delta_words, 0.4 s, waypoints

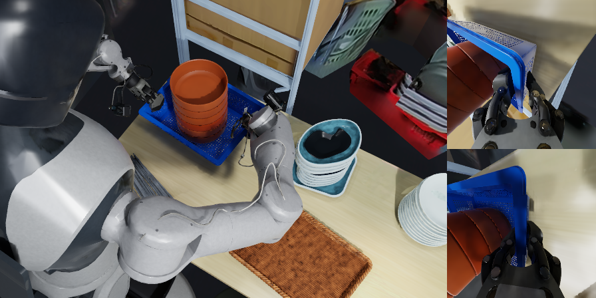R 78 1219 749, -19 82 53, 70 50 -52, 10. L -224 1216 831, 56 78 -26, -64 61 46, 17. Camera 1277, 0 88 48, 100 0 0

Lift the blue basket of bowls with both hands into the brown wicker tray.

R left 2 up 11 near 1 tipaway 0 close 10 L up 10 near 2 tipaway 0 close 17
